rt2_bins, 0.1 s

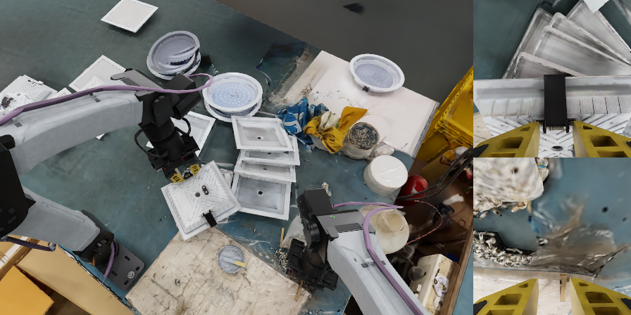R 214 -90 24, -21 -5 -98, 19 -98 1, 22. L 241 244 94, -6 -31 -95, 89 -44 9, 24. Camera 95 1 689, 37 26 -89, 57 -82 0

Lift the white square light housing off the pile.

0 127 128 125 127 129 128 192 128 128 128 128 128 128 255
